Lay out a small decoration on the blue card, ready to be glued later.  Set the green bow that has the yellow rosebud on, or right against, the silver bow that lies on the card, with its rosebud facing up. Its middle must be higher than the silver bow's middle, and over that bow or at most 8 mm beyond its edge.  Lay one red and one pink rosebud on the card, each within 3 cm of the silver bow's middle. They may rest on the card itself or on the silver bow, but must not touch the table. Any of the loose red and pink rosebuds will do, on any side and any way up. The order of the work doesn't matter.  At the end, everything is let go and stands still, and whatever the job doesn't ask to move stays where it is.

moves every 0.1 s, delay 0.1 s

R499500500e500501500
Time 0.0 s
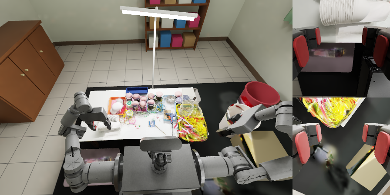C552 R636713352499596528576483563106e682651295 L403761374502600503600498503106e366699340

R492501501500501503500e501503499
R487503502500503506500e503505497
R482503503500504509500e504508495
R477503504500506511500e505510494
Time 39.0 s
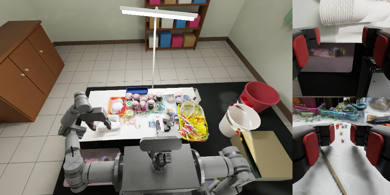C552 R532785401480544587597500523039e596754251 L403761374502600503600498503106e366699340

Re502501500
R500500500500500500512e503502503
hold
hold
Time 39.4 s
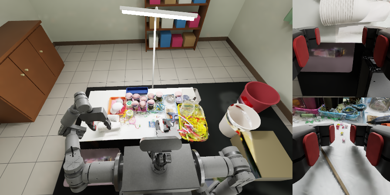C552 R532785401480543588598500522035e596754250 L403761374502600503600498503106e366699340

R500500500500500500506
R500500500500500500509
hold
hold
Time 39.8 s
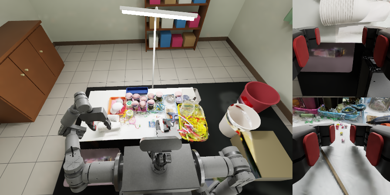C552 R532785401480543588598500522032e596754250 L403761374502600503600498503106e366699340

R500500500500500500508
R500500500500500500509
hold
hold
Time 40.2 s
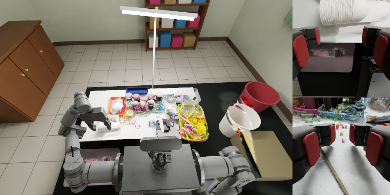C552 R532785401480543588598500522030e596754250 L403761374502600503600498503106e366699340

R500500500500500500510
R500500500500500500507
hold
hold
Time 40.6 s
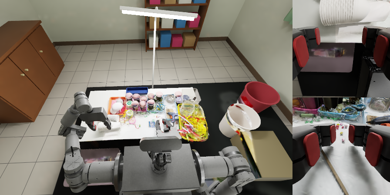C552 R532785401480543588598500522029e596754250 L403761374502600503600498503106e366699340

R500500500500500500511
hold
hold
hold
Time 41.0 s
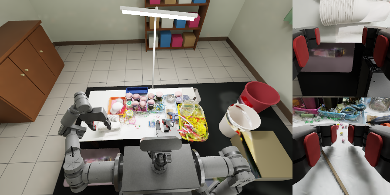C552 R532785401480543588598500522031e596754250 L403761374502600503600498503106e366699340

R500500500500500500512
hold
hold
R500500500500500500507
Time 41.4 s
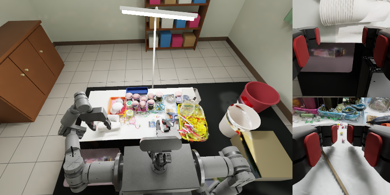C552 R532785401480543588598500522037e596754250 L403761374502600503600498503106e366699340

R500500500500500500509
hold
hold
R500500500500500500509
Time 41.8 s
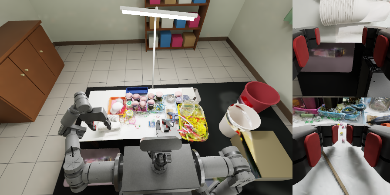C552 R532785401480543588598500522042e596754250 L403761374502600503600498503106e366699340

R500500500500500500506
hold
hold
R500500500500500500511
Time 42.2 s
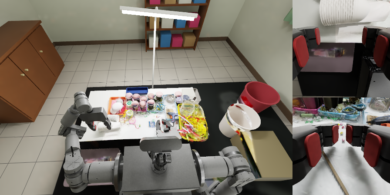C552 R532785401480543588598500522046e596754250 L403761374502600503600498503106e366699340

hold
hold
R500500500500500500505
R500500500500500500511
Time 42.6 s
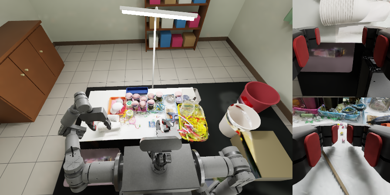C552 R532785401480543588598500522048e596754250 L403761374502600503600498503106e366699340

hold
hold
R500500500500500500509
R500500500500500500509
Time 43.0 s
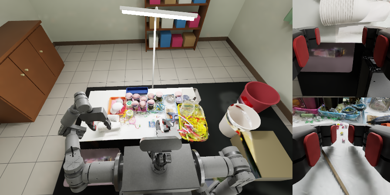C552 R532785401480543588598500522048e596754250 L403761374502600503600498503106e366699340

hold
hold
R500500500500500500508
hold
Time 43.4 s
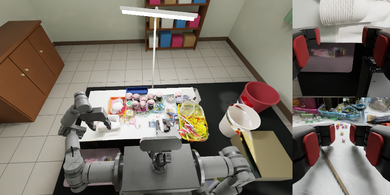C552 R532785401480543588598500522048e596754250 L403761374502600503600498503106e366699340

hold
hold
R500500500500500500512
hold
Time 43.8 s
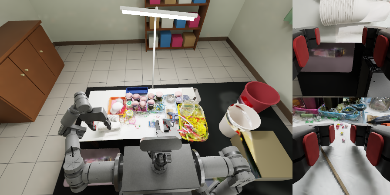C552 R532785401480543588598500522047e596754250 L403761374502600503600498503106e366699340

hold
R500500500500500500508
R500500500500500500509
hold
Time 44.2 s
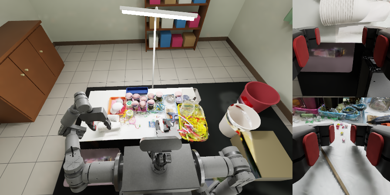C552 R532785401480543588598500522044e596754250 L403761374502600503600498503106e366699340

hold
R500500500500500500509
R500500500500500500506
hold
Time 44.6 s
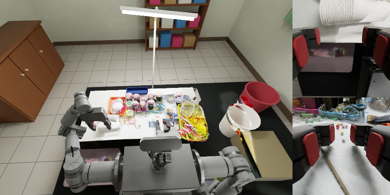C552 R532785401480543588598500522041e596754250 L403761374502600503600498503106e366699340

hold
R500500500500500500511
hold
hold
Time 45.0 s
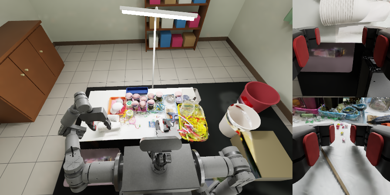C552 R532785401480543588598500522036e596754250 L403761374502600503600498503106e366699340

R500500500500500500505
R500500500500500500512
hold
hold
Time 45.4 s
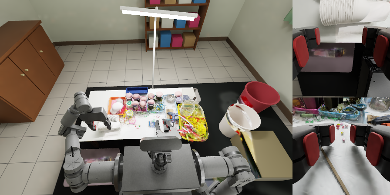C552 R531785401480543588598500522033e596754250 L403761374502600503600498503106e366699340

R500501501500500500508
R500501501500500500508
R501501502
R501502502
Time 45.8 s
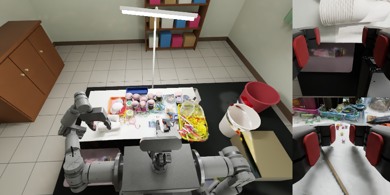C552 R532785401480543588598500522029e596754251 L403761374502600503600498503106e366699340

R501502502500500500510
R500502502500500500507
R500502502
R501502502
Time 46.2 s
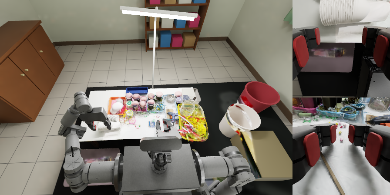C552 R533786402481543588598499522029e596754251 L403761374502600503600498503106e366699340

R501502502500501500510
R500502502
R500502502e506505507
R500501501500500500506e507505507
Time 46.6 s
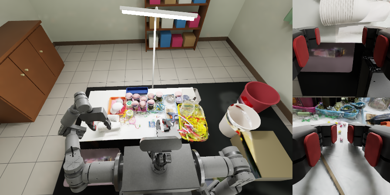C552 R532787403481543588598500521032e597755252 L403761374502600503600498503106e366699340

R500500501500499500511
R500502500
R500503500
R500503501500500500510
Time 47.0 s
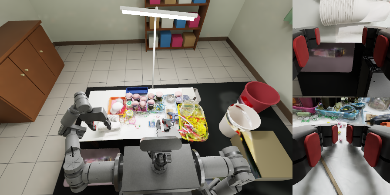C552 R533787403481543588598500522041e598756254 L403761374502600503600498503106e366699340

R500502501500500500507
R500502500
R500502500
R500503500500500500511
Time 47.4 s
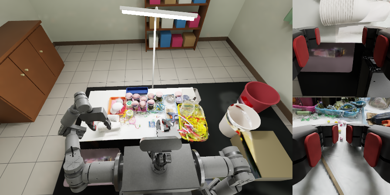C552 R533788403481543588598500522046e598756254 L403761374502600503600498503106e366699340

R500503500
hold
R500502500500500500505
R500503500500500500508
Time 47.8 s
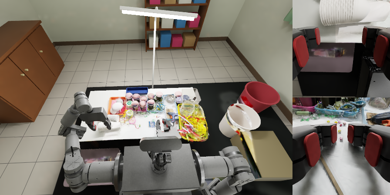C552 R533789403481543588598500521047e598756254 L403761374502600503600498503106e366699340

hold
R500502500
R500503500500500500508
hold
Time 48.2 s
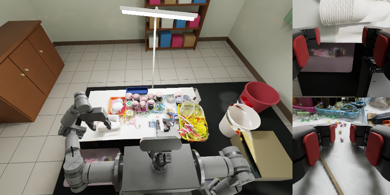C552 R533789404481542589598500521043e598756254 L403761374502600503600498503106e366699340

R500502499
R500503499500500500507
R500502500e504502503
R500503500e505503504
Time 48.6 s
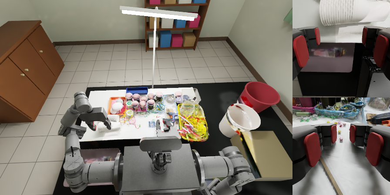C552 R533789404481541589598500521043e598756254 L403761374502600503600498503106e366699340

R500504500
R501503500
R501504499
R500504499
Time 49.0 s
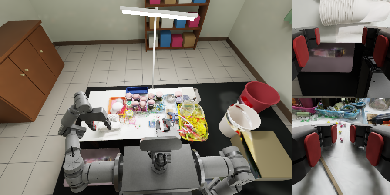C552 R532789404481541589598500521042e599756254 L403761374502600503600498503106e366699340

R500504499
R501504499
R500500500
hold
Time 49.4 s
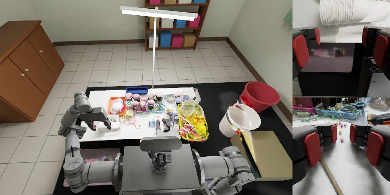C552 R532789404481541589598500521042e599756254 L403761374502600503600498503106e366699340

R501501499
R501500500
hold
hold
